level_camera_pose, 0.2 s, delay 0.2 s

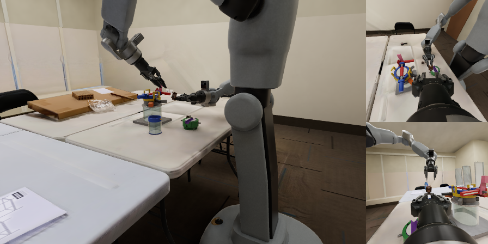R -37 224 1128, -70 -9 -71, -72 6 70, 11. L -96 158 1094, 57 71 41, 65 -9 -75, 38. Camera 371, 0 29 96, 100 0 0
R491556532430491429428506570011 L476539523557571541565491425038

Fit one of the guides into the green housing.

R502565540437510423423502564000 L476539523557571541565491425039
